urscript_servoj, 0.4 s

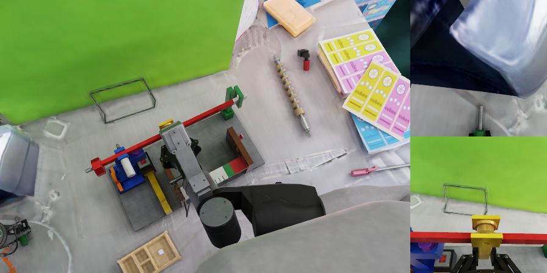R joints 18 17 -75 -100 49 11 -68, 400 45 143, 85 13 -51, 15 -99 0, 16. L joints -71 69 122 -83 -123 26 22, 331 454 18, 12 4 -99, 26 -97 -1, 18. Camera 117 64 928, 32 -11 -94, -32 -95 0
servoj([0.3112, 0.3034, -1.3042, -1.7469, 0.8495, 0.1974, -1.1909]) # right
rq_move(198) # right
servoj([-1.2460, 1.2044, 2.1320, -1.4504, -2.1511, 0.4565, 0.3761]) # left
rq_move(191) # left

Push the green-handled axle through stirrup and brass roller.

rq_move(255) # right
servoj([-1.2451, 1.2080, 2.1341, -1.4551, -2.1502, 0.4522, 0.3760]) # left
rq_move(255) # left
